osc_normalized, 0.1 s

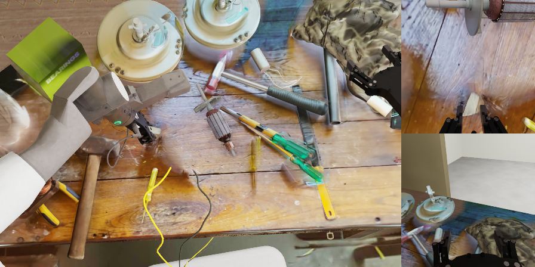R 471 -337 224, 94 25 -24, 26 -97 0, 70. L 470 110 16, 3 -25 -97, -96 -28 5, 27. Camera 100 49 1030, 32 -5 -95, -16 -99 0

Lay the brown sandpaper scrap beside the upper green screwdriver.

[0.000, 0.000, 0.000, 0.000, 0.000, 0.000, -1.00, 0.002, -0.001, 0.006, 0.000, 0.000, 0.000, 1.00]
